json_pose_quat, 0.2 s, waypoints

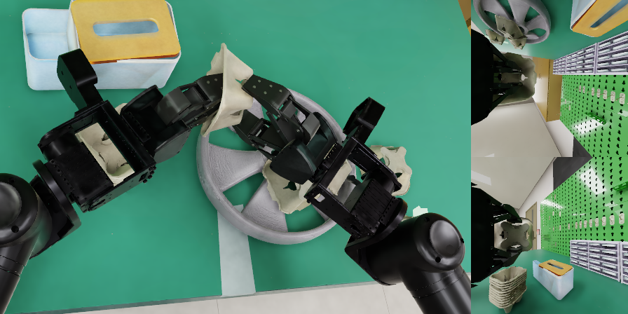R 517 -78 262, 68 74 0, 0 0 -100, 60. L 526 -50 263, 52 -85 2, 1 3 100, 22. Camera 149 203 887, 39 -35 -85, -13 -93 33
{"right": {"position": [0.517, -0.078, 0.262], "rotation": [0.659, -0.659, 0.255, -0.257], "gripper": 0.060}, "left": {"position": [0.526, -0.050, 0.263], "rotation": [0.691, 0.670, 0.199, 0.186], "gripper": 0.022}}

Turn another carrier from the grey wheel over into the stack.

{"right": {"position": [0.517, -0.078, 0.263], "rotation": [0.660, -0.659, 0.255, -0.256], "gripper": 0.084}, "left": {"position": [0.524, -0.051, 0.262], "rotation": [0.691, 0.672, 0.192, 0.187], "gripper": 0.043}}
